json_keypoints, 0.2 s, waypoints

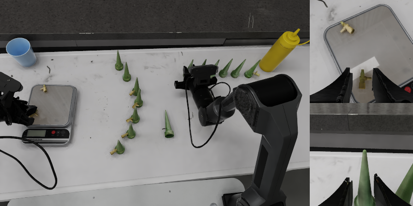R 459 -216 50, 95 10 -28, 10 -99 0, 26. L 312 296 84, 47 -30 -83, -53 -85 0, 25. Camera 2 5 718, 44 -11 -89, -8 -99 9
{"right": {"points": [345.1, -228.3, 84.0, 457.1, -193.2, 50.0, 461.9, -239.3, 49.8]}, "left": {"points": [255.6, 330.9, 184.1, 300.3, 276.5, 84.3, 324.2, 314.5, 84.4]}}

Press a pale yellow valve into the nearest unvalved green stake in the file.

{"right": {"points": [334.2, -229.9, 90.4, 447.2, -194.5, 60.2, 452.0, -241.4, 59.8]}, "left": {"points": [255.9, 330.7, 184.3, 300.7, 276.5, 84.5, 324.0, 314.0, 84.4]}}
